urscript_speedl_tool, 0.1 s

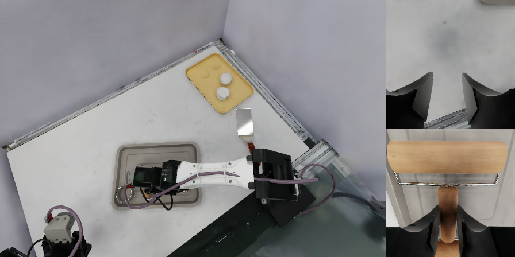R -106 721 55, -35 94 0, -2 -1 100, 24. L -352 653 -143, -2 91 41, 100 0 6, 46. Camera 759, 0 93 36, 100 0 0

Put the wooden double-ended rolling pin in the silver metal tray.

speedl(in_tool([0.002, 0.000, -0.003, 0.00, 0.00, 0.00]), a=5) # right
rq_move(255) # right
speedl(in_tool([0.000, 0.000, 0.000, 0.00, 0.00, 0.00]), a=5) # left
rq_move(125) # left
